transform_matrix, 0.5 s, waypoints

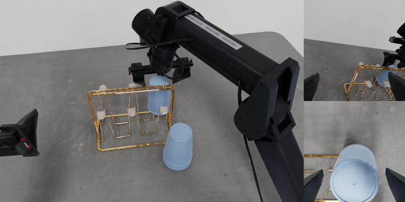R 455 -70 141, 27 -1 -96, -2 -100 0, 81. L 248 234 296, 93 -31 -19, -25 -92 30, 90. Camera -42 35 623, 66 -11 -74, -16 -99 0
right matrix: 0.962 -0.016 0.272 0.455 -0.014 -1.000 -0.009 -0.070 0.272 0.005 -0.962 0.141; gripper: 0.081
left matrix: 0.268 -0.246 0.932 0.248 0.235 -0.921 -0.310 0.234 0.934 0.302 -0.189 0.296; gripper: 0.090

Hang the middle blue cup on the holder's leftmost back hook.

right matrix: 0.905 0.010 0.425 0.439 -0.019 -0.998 0.064 -0.087 0.425 -0.066 -0.903 0.212; gripper: 0.082
left matrix: 0.452 -0.228 0.863 0.256 0.104 -0.947 -0.304 0.159 0.886 0.228 -0.404 0.268
